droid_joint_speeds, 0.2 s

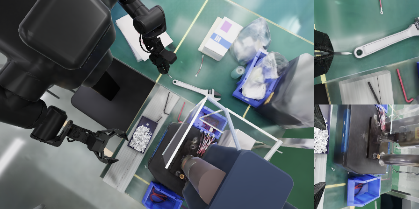R joints 60 -10 -4 -145 -7 25 2, 268 -234 177, 81 10 -57, 13 -99 1, 95. L joints 47 22 3 -140 28 61 14, 189 239 48, 42 -7 -91, -15 -99 0, 4. Camera 343 -85 1038, -9 14 -99, 84 55 0

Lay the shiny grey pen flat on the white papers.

[0.00, 0.00, 0.00, 0.00, 0.00, 0.00, 0.00, 0.00, 0.00, -0.01, 0.02, -0.03, 0.00, 0.03, 0.00, 1.00]
